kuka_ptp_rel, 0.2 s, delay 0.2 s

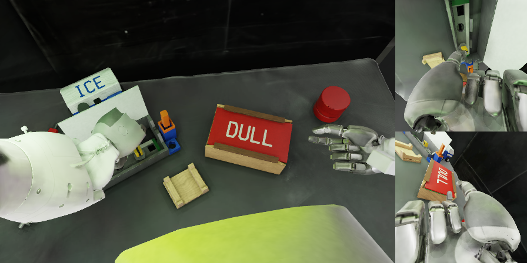R joints 105 -74 -49 95 37 4 -23, 432 -272 133, 42 91 -4, 8 1 100, 26, tips -47 -76 198, -44 -110 197, -25 -78 96, -5 -80 91, 14 -87 81. L joints 130 -7 -85 106 -77 -35 -25, 486 156 121, 34 18 -92, 84 -50 21, 31, tips -48 75 196, -46 113 196, -26 76 99, -5 79 94, 13 84 83. Camera 167 43 784, 44 -7 -90, -16 -99 0

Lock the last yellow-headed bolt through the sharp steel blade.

R: GRIP(27.3)
L: PTP_REL {A1 -0.91, A2 -2.68, A3 -1.81, A4 -0.79, A5 -12.71, A6 -4.07, A7 -4.33}
L: GRIP(33.4)
